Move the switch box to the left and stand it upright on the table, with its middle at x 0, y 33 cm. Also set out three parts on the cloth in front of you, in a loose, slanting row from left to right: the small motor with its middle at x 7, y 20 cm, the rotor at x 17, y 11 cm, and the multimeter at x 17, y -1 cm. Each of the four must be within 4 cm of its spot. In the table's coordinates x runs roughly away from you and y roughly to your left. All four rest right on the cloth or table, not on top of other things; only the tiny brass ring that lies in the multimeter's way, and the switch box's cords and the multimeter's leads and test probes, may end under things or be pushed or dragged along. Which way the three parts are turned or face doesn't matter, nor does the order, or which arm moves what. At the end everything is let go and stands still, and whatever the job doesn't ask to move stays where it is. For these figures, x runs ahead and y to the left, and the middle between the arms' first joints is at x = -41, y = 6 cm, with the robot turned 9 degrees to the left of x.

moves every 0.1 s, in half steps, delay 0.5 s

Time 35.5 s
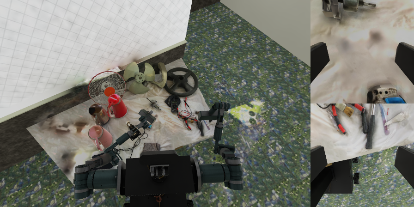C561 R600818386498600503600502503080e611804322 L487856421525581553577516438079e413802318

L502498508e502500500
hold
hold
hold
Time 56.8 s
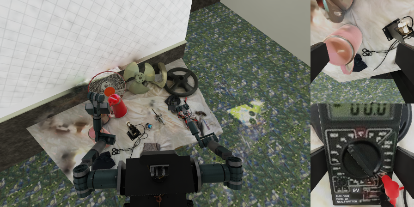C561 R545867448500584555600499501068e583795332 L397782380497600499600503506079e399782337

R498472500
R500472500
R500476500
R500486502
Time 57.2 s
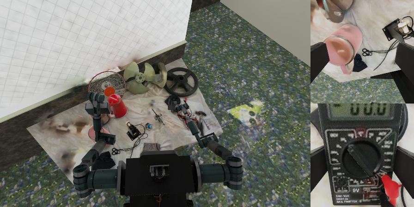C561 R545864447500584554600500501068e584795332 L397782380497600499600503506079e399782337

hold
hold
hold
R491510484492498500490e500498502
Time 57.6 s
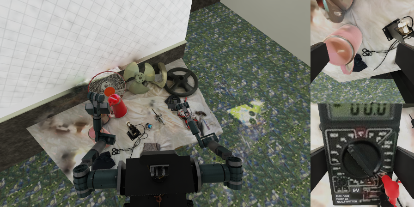C561 R544858447500584554600500501068e584795332 L397782380497600499600503506079e399782337

R467532442474490499490e501490512
R449550395456482498490e503480520
R452550372448478495490e503476526
R470536378450480494490e501476524
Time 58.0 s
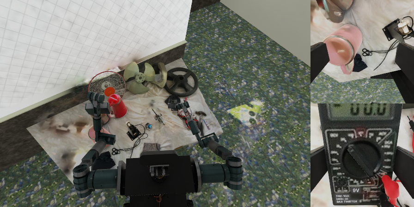C561 R544857447500584554600500501068e584795332 L397782380497600499600503506079e399782337

R486518419468486494490e499482518
R495504470488494497490e502492508
R500500496
hold
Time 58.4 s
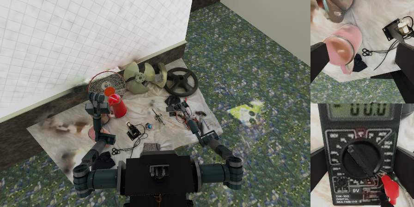C561 R537865431497595533600500509068e585793334 L397782380497600499600503506079e399782337

hold
hold
R500504500
R500508500
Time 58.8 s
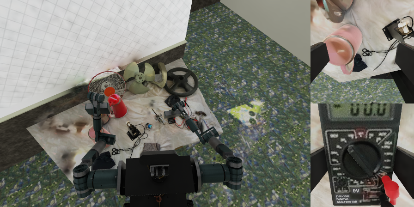C561 R534869417498599513598500518068e585790338 L397782380497600499600503506079e399782337

R500508500
R500508500
R500508500
R500506498
R500504498
R500504500
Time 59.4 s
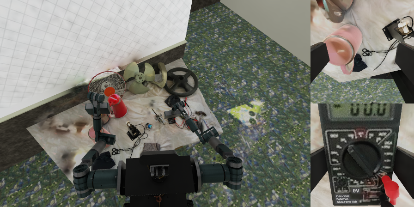C561 R535870417498599513598500518068e585790338 L397782380497600499600503506079e399782337

R500506500
R500506500
R500504500
R500504500
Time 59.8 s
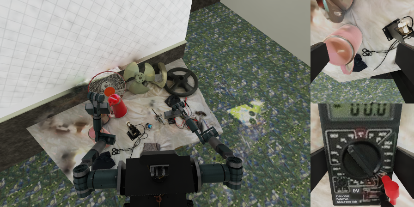C561 R535871417498599513598500518068e585790338 L397782380497600499600503506079e399782337

R500506500
R500506500
R500504500
R500504498
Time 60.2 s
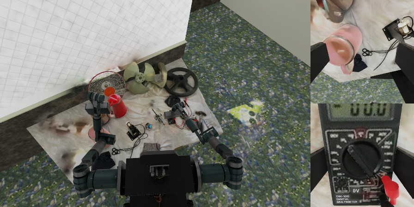C561 R535872417498599513598500518068e584790338 L397782380497600499600503506079e399782337

R500506498
R500504500
hold
hold
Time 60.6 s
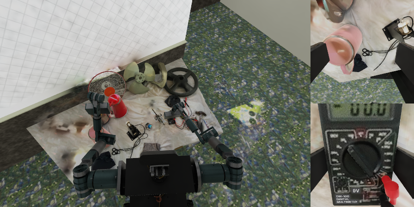C561 R535873417498599513598500518068e584790338 L397782380497600499600503506079e399782337

hold
hold
R500498498500500500514
R500496500500500500513
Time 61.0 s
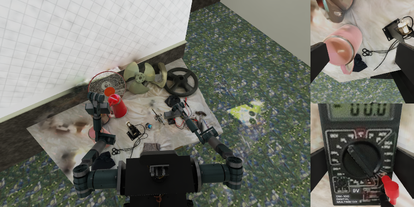C561 R535873417498599513598500518068e584790338 L397782380497600499600503506079e399782337

R500486500500500500507
R500476498
R500472498
R502472498
R500472498
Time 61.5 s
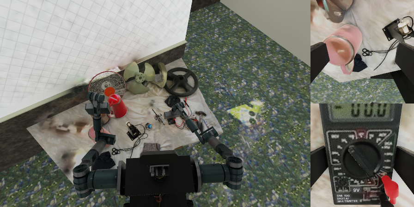C561 R534873418498599513598500518077e584790338 L397782380497600499600503506079e399782337

R500472498
R502472498
R502482498
R500494500
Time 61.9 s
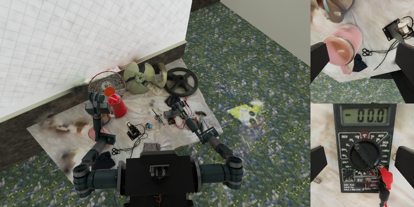C561 R534867417497599514598500518080e585790338 L397782380497600499600503506079e399782337

hold
hold
hold
R506492498e506502498
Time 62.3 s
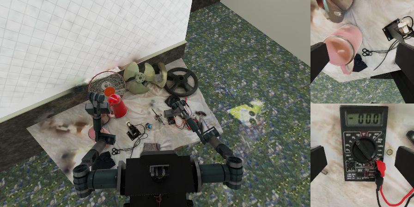C561 R534862417497599514598500518080e586790338 L397782380497600499600503506079e399782337

R516470493498504502500e518506497
R535444484498508504500e536512494
R551424472498510504500e553516491
R564414459496508502500e561516489
R571408447496506500500e565514487
R571412439e563512485
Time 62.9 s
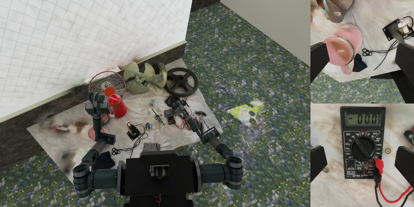C561 R535859416497599513598501517080e589791337 L397782380497600499600503506079e399782337

R565426439500502496500e557510483
R553444445e545506488
R532466466500500498500e528502491
R515488487e510500498
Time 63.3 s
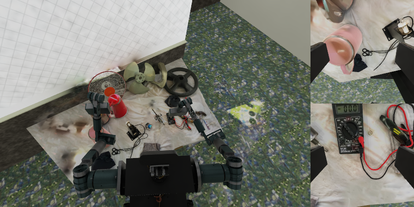C561 R545844408496599510599503512080e598793335 L397782380497600499600503506079e399782337

hold
hold
hold
hold
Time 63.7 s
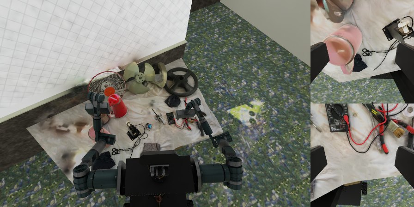C561 R558829395498600509599501511080e609795332 L397782380497600499600503506079e399782337

hold
hold
hold
hold
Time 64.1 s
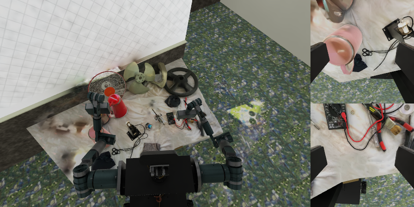C561 R558829395498600509599501511080e610796332 L397782380497600499600503506079e399782337

hold
hold
hold
hold
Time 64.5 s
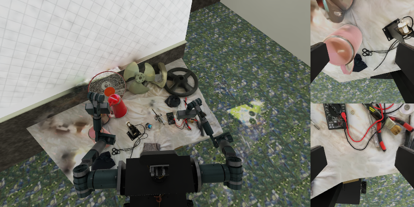C561 R558829395498600509599501511080e610796332 L397782380497600499600503506079e399782337

hold
hold
hold
hold
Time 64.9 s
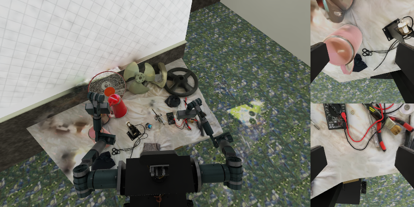C561 R558829395498600509599501511080e610796332 L397782380497600499600503506079e399782337

done
